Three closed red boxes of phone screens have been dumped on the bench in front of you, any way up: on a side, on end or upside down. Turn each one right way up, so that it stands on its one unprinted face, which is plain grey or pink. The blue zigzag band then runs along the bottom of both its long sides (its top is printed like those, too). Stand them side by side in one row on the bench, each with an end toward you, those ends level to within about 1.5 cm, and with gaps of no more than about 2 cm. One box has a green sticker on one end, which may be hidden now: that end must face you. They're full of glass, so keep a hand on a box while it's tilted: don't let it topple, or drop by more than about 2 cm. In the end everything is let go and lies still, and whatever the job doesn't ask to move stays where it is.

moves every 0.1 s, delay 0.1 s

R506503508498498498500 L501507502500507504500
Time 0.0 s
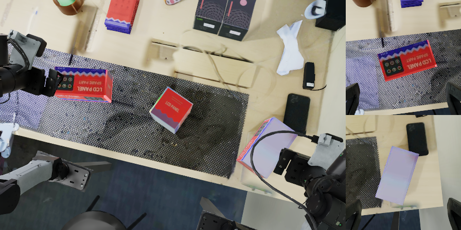C581 R581683248514590542594501467098 L415683304515590541595498468098

R512505515496497496500 L503514504500513508500
R517506522495496494500 L504521506499519511500
R519502525497495492500 L505524506499522512500
R519497525498494491500 L506525506498524513500
R519496525498493490500 L506525504498525513500
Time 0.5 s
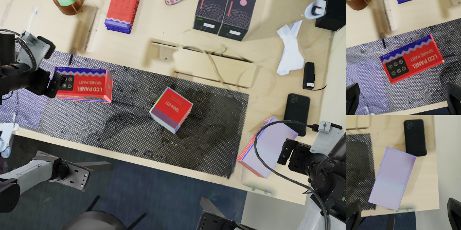C581 R586688254514593535595497469098 L415689305513591539588507454098

R519497526498493490500 L506525504499526513500
R519498526497493490500 L506526504499526513500
R519498526497493490500 L507526503498526512500
R520497526497493490500 L507526502498526512500
R520497526497493490500 L506526501498526512500
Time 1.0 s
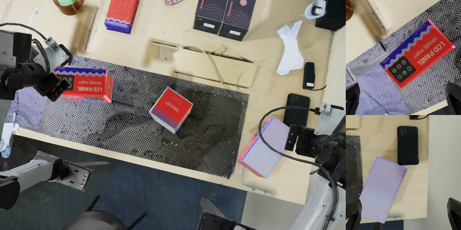C581 R594692264520594529597487478098 L416698307509594533567519428098

R520498526497493490500 L506525500498526512500
R519499526497493490500 L506526500498526512500
R519499527496493490500 L506526500497526511500
R519498527497493491500 L506526498497526511500
R518498524496494491500 L505524498497525510500
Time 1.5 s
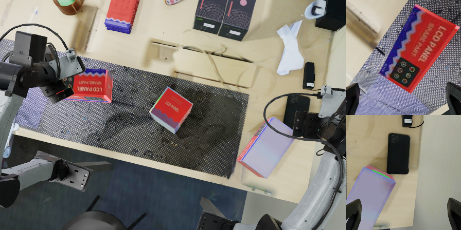C581 R602694275526593525596477486098 L416707308505596528539524411098

R512497516497495493500 L505519498498520508500
R506495510499496495500 L505518498498519507500
R502493505500497496500 L505518498498518507500
R501492503501498497500 L505518497497517507500
R500493503501498497500 L504514498497513505500
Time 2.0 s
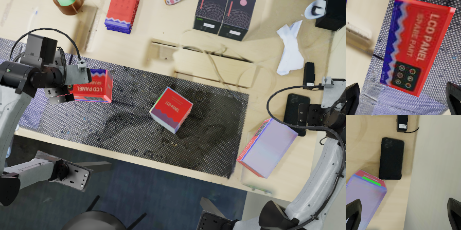C581 R605695278529593523596473489098 L417712308503597526518525405098

R500493503501498498500 L504513498498511504500
R500493503 L504513498498511504500
R500493503 L504514497498512504500
R500493503 L504514497497512504500
R500493503 L504514497497512504500
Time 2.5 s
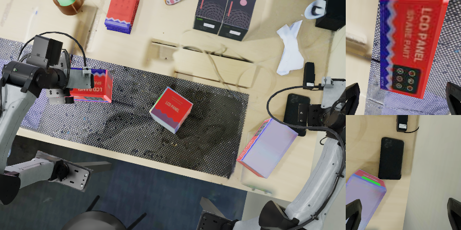C581 R605695278529593523596473490098 L417715308501597524505524403098

R500493503 L504511497498509503500
R500493503 L504508498498506502500
R500493503 L504506498499504501500
R500493503 L504505499
R500495503 L504505498
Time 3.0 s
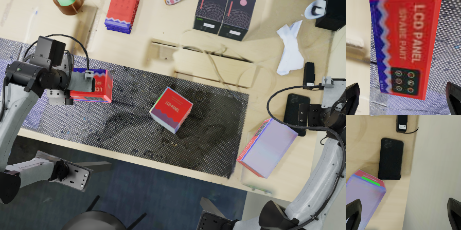C581 R605695278529593523596472490098 L417717308499597523497523403098

R499496502 L503505498
R499496502 L503505498
R499497502 L503505498
R499497502 L504505499
R500497502 L504505499
R500497502 L503504498
R499497502 L503503498
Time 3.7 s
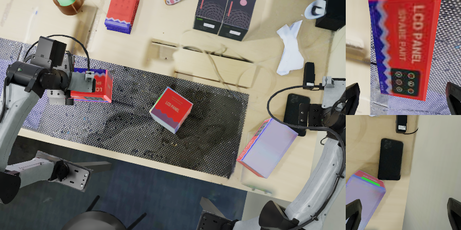C581 R605694278529593524596472490098 L418718308499597523496523403098

R499497502 L503503499
R499497502 L503503499
R500497502 L502503499
R499497502 L502503499
R500497502 L502503499
R500497502 L502503499
R500497502 L503503499
R500497502 L502503499
R500498502 L502503499
R500498502 L502502499
R500499502 L502502499
R500499502 L502502500
R500499502 L502502500
R500499502 L501502500
R500499502 L501501499
R500499502 L501501500
R500499502 L502501500
R500499502 L502501500
L501502500
L502501500
L502501499
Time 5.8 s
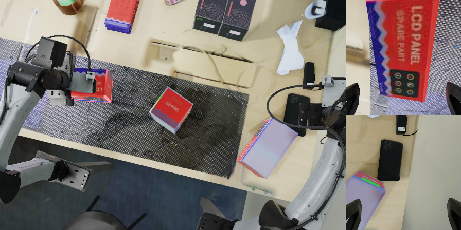C581 R605694279530592524595472491098 L418718308499597522495522403098

L501501500
L501501500
hold
L502516501
L502531502501501499500
L501529499
L500527496
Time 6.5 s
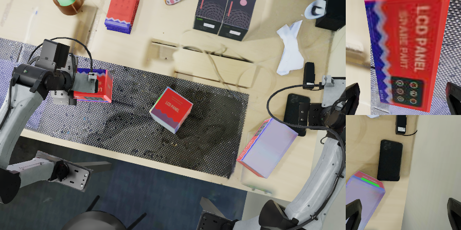C581 R605694279530592524595471491098 L418726309500597524495524403098

L501525499
L501523503
L501517507
L502509514498500500500
L502504517
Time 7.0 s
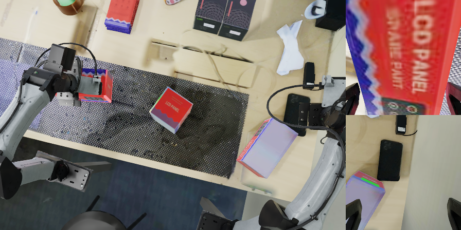C581 R605694279530592524595471491098 L419733310499597523494523403098

L502498513497500499500
L501498505496500499500
L501502504489500499500
L501506504482500500500
L502511504482500499500
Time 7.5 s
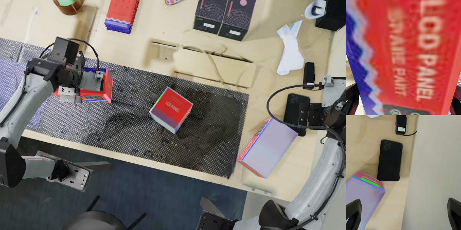C581 R605694279530592524595471491098 L419733313497599513493512401098

L501517501486499498500
L501518498489499498500
L501507504497499497500
L502502507501499496500
L501503506501499496500
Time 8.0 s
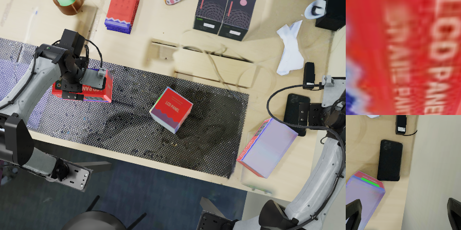C581 R605694279530592524595471491098 L419740312496600499492498400098

L501506504501498497500
L501507504501498497500
L500505504500498498480
L500502504500498498480
L500502504500498498483
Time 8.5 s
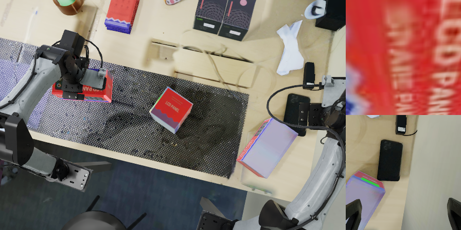C581 R605694279530592524595471491098 L419741312496600499492499400094

L500502504500498498486
L500502504500498498487
L500502503500498498487
L500502503500498498487
L500502503
L500502503
L500502503
L500502503
L500502503
L500502502
L500502502
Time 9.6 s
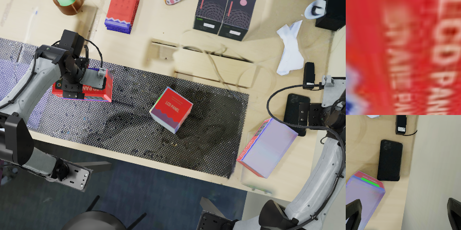C581 R605694279530592524595471491098 L419741312497600499493499400090

L500502502
L500502502
L500502502
L500502502
L500502502
L500502502
L500502502
L500502502
L500488502
L500474501500500500490
L501466502501496500490
L503460504503493500490
L506463509507485499490
L507468510507479499490
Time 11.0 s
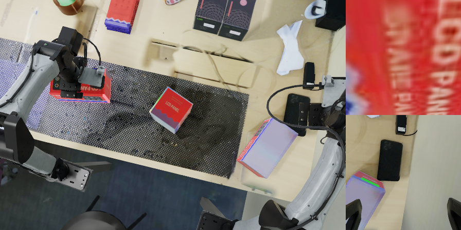C581 R605694279530592524595471491098 L419736312497600495499495400090

L508473506506474500490
L508475505506472500490
L509477506506471500490
L510477505506471500490
L511478505505472500490
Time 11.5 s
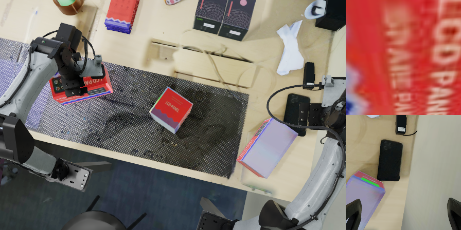C581 R605694279530592524595471491098 L420734312497600495532496405090

L512479505505472500490
L511479505505472500490
L512479505505472500490
L511479504505471500490
L512479504505471500490
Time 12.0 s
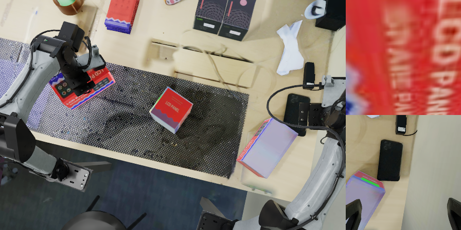C581 R605694279530592524595471491098 L422733312497600495563498422090

L511479504505471500490
L511479505505472500490
L511479505505472500490
L511480504505472500490
L512480504505472500490
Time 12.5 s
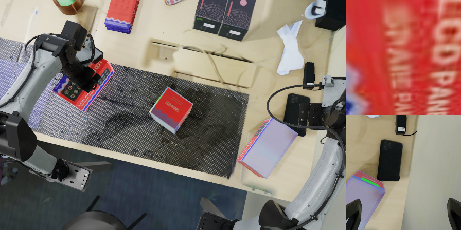C581 R605694279530592524595471491098 L424733312498600494584499446090

L512479504505471500490
L510488504505479500490
L508495504505487500490
L506500501504494500490
L505503498503498500490
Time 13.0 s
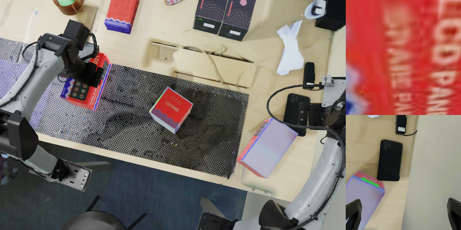C581 R605694279530592524595471491098 L427734313499600496596500472090

L504503495
L504501496
L504496498
L504495497
L504496498
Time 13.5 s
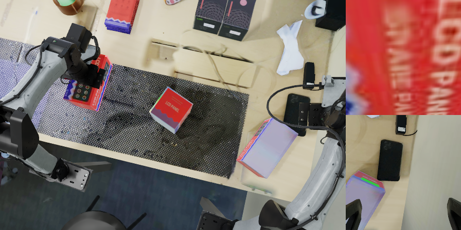C581 R605694279530592524595471491098 L427739313499600496596499473090

L504498498
L504498497
L504495497
L504493497
L504493497
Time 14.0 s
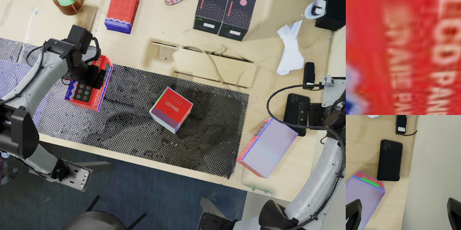C581 R605694279530592524595471491098 L427741313500600496596499474090

L504493497
L504493497
L504493497
L504493497
L504493497
L503493498
L502493498
L501493498
L501494499
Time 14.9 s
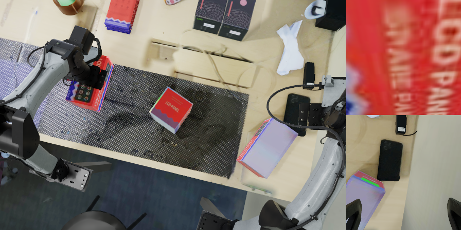C581 R605694279530592524595471491098 L428740313499600496597500474090

L501493499
L501493499
L500493499
L500494499
L500493499
L500493499
L500493499
L500493499
L500495499501501500514
L500497500
L500498501502501500506
L498501500
L497505499
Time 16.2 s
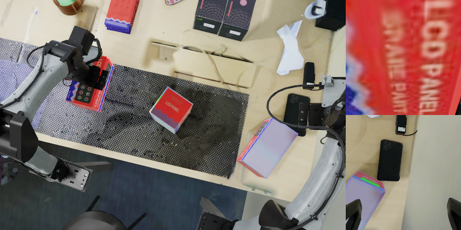C581 R605694279530592524595471491098 L429738312499600499596500473097

L497506499
L497506499
L497499500
L497492500
L498474501
L499456505
L502446510504500501500
L503446510505500502500
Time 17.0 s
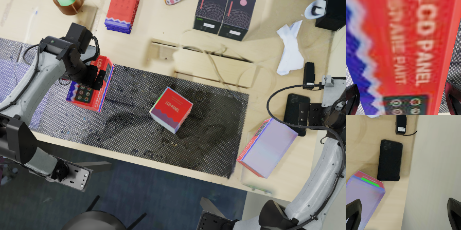C581 R605694279530592524595471491098 L428727311498600496596501473097

L507470507508501509483
L509492506511501516483
L510505503513500522477
L506509503515499524484
L502512503517497523487
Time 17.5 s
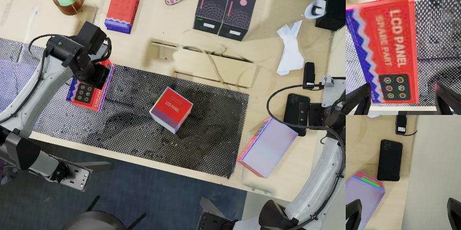C581 R605694279530592524595471491098 L436720309487599507593514467069

L499510504517496520494
L496506505516496517500
L495503506515496514500
L496502507514497512500
L497502506513497510500
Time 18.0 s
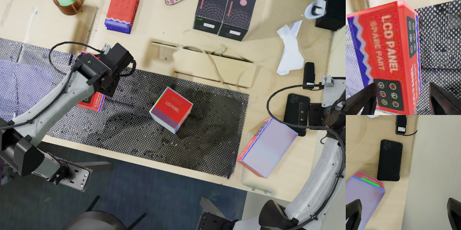C581 R605694279530592524595471491098 L441724308469592525587538470060

L497503505512498509500
L497503505512498509500
L496502505510498508500
L494501506507497507500
L493500506505497505500
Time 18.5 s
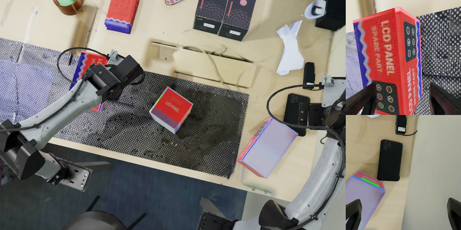C581 R605694279530592524595471491098 L442725308464587535585546473060

L493501506504497504500
L494502505503498504500
L494502505503498504500
L494502505503498504500
L494502505502498504500
L494502505502498504500
L494502505502498504500
L494502505502498504500
L494502505502498504500
L494502505502498504500
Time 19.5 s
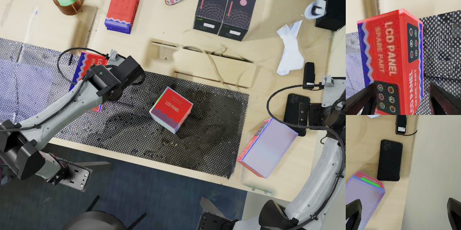C581 R605694279530592524595471491098 L442724308463586536585547475060

L495503504502499503500
L496503503501499503500
L497504502
L498504502
L498504501
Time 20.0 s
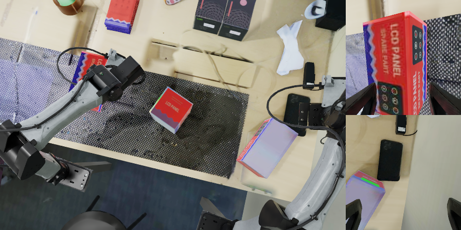C581 R605694279530592524595471491098 L441724309461584538584549477060

L498504501
L498505501
L499505501
L499505501
L498505501
L499505501
L490517503499498501500
L482530504499497501500
L480530502498498502500
L478525503498499502500
L481522505
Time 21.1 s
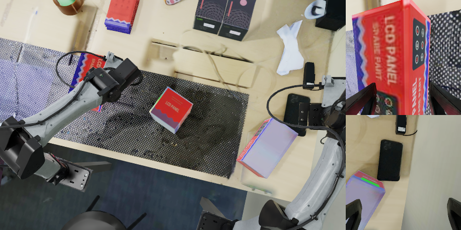C581 R605694279530592524595471491098 L438733310460584537585549479060

L479518505498500500500
L479513504497501498500
L477506504495501492500
L476503502492501488500
L474501501490501486500
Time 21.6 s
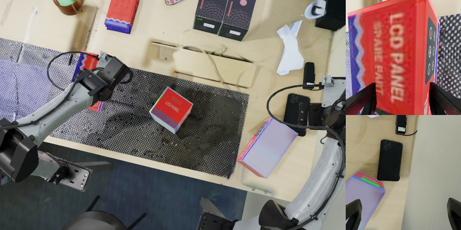C581 R605694279530592524595471491098 L432735313468587538589541480060

L473501501490501486500
L472502501490502486500
L472503501490502486500
L471505502491503486500
L471506502491503486500
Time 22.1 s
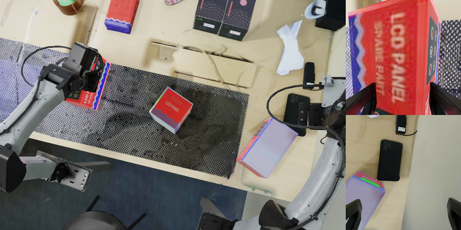C581 R605694279530592524595471491098 L426732314490594532596517478060

L470508502492503486500
L470509502492503487500
L469511502492503488500
L469513503492503488500
L469515504492503488500
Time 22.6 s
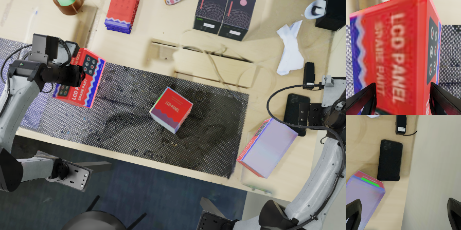C581 R605694279530592524595471491098 L417730317517595526597488478060

L471518504492504488500
L474521502491504487500
L476523501491505486500
L479525500491505485500
L483526499492506484500
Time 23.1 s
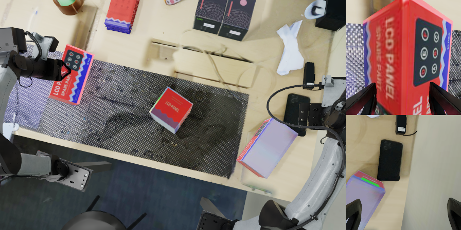C581 R605694279530592524595471491098 L404732320533592522594471481060

L489525497492507484500
L496517501496507482500
L496513501497506488500
L493510501498504492500
L487499503499504496500
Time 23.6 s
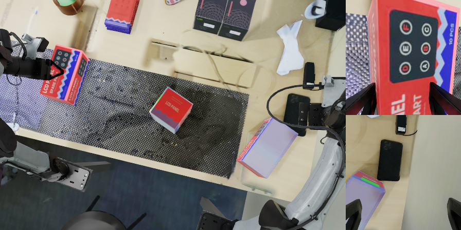C581 R605694279530592524595471491098 L400736320547587515588456480060

L480490504499503498500
L477468507
L479447512504502499500
L498451518509508499500
L515466520511514499500
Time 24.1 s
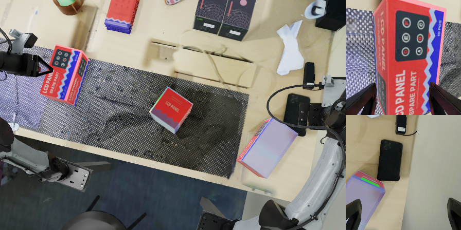C581 R605694279530592524595471491098 L394722320547587511587455480060

L531482516510519499507
L543488515511522499507
L535493511509518498500
L534492510509517498505
L536490511511518498505
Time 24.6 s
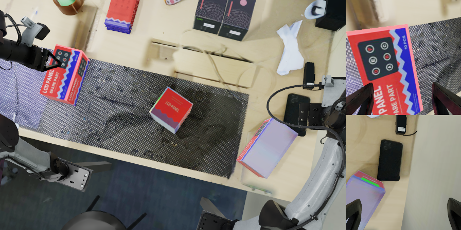C581 R605694279530592524595471491098 L406718323548587507581459458069

L533489512511517497500
L536488510511518497505
L538486509512519497505
L536488508511517496500
L538487506511517496506
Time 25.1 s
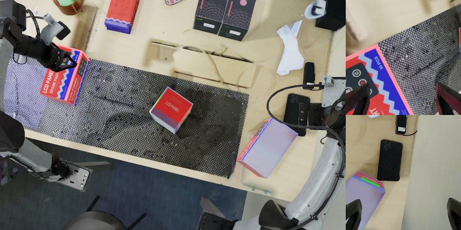C581 R605694279530592524595471491098 L420716324548587504569465437075

L540486505512518496506
L538485505511517495500
L539484502511518495505
L541483501512519494505
L539484500511517494500
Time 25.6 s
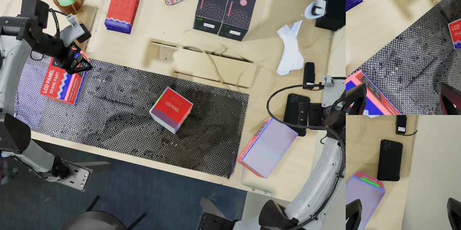C581 R605694279530592524595471491098 L433715324549587502554471421085

L540483498511518494505
L542482495512519493505
L540482496511518493500
L541481492511518493505
L542479490511519492505
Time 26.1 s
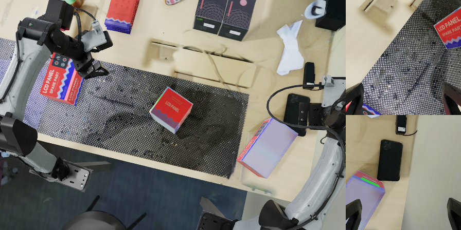C581 R605694279530592524595471491098 L446713321550587499535479409091

L539480490511518492500
L540478488511518491500
L541477486511519491500
L539477486511518491500
L540476483511519490500
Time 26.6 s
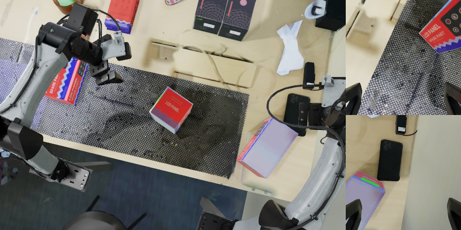C581 R605694279530592524595471491098 L461712316551586495514486402093

L540476481511519490500
L538476481510518490500
L538475478510519489500
L538475476510519489500
L537475476509519489500
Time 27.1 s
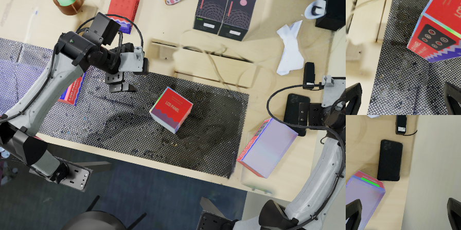C581 R605694279530592524595471491098 L474710308553585493492496400093

L536475473508519489500
L536475472508519488500
L534476473508519488500
L534475470508519488500
L533475469508519488500
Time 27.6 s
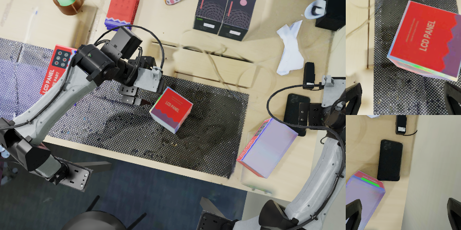C581 R605694279530592524595471491098 L486707298555583488471505404093

L531474469507518488500
L522476478505514489500
L519477482505512489500
L517478483504511490500
L517478480504512490500
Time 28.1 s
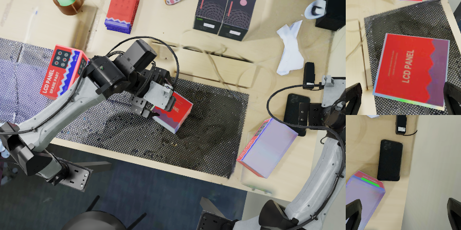C581 R605694279530592524595471491098 L493706291556581484458512410093

L516479482503511490500
L514479485503510490500
L513479486502509491500
L512480486502508491500
L512480487502508491500
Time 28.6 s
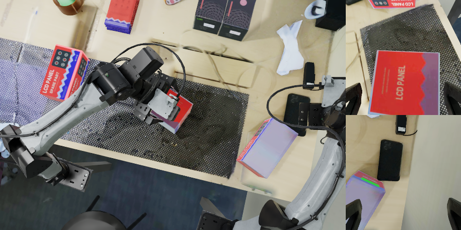C581 R605694279530592524595471491098 L496705286557580482451515414093

L511480487502508491500
L510481488501507492500
L509482491501506492500
L508482493500505492500
L507482494500505492500
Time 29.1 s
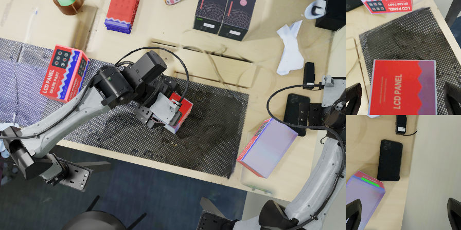C581 R605694279530592524595471491098 L498704284557580481449517416093

L507482494500505493500
L507482494500505493500
L507482494500505493500
L506484494500505493500
L506485494500505493500
L506485494499504493500
L506485494499504493500
L505485493499504494500
L505485493499504494500
L506485494499504494500
L505485494499504494500
L506485494499504493500
L506485494499504493500
L506499489500505493500
L506513485501506493500
